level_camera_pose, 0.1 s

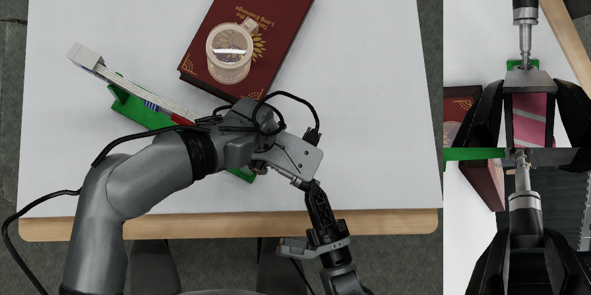R 152 841 86, -30 -2 95, 4 -100 -1, 26. L 75 788 131, 22 97 -12, -49 1 -87, 42. Camera 952, 0 98 18, 100 0 0
R538710271470498595504400499026 L519697283522597488451501413042

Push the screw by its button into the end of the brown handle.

R536710272469498595504400499000 L519697283523597488451501413039
